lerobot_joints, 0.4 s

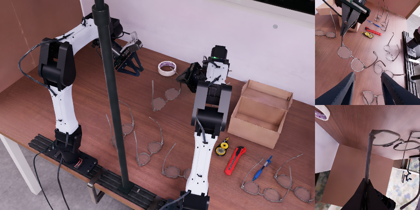R joints 16 117 99 -44 -54 106, 415 18 207, 3 86 -52, -96 -12 -25, 3. L joints 5 97 91 -83 56 72, 317 141 271, 8 -83 -55, -93 -26 25, 40. Camera -430 -374 1021, 60 35 -72, 50 -87 0
{"right_j1.pos": 16.1, "right_j2.pos": 117.0, "right_j3.pos": 98.7, "right_j4.pos": -43.6, "right_j5.pos": -53.7, "right_j6.pos": 105.9, "right_grip.pos": 3, "left_j1.pos": 5.0, "left_j2.pos": 97.5, "left_j3.pos": 90.6, "left_j4.pos": -82.7, "left_j5.pos": 56.2, "left_j6.pos": 72.2, "left_grip.pos": 43}

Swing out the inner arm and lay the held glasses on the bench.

{"right_j1.pos": 16.4, "right_j2.pos": 134.7, "right_j3.pos": 118.3, "right_j4.pos": -62.8, "right_j5.pos": -52.0, "right_j6.pos": 107.5, "right_grip.pos": 0, "left_j1.pos": 6.0, "left_j2.pos": 99.5, "left_j3.pos": 93.9, "left_j4.pos": -86.4, "left_j5.pos": 57.3, "left_j6.pos": 74.8, "left_grip.pos": 43}
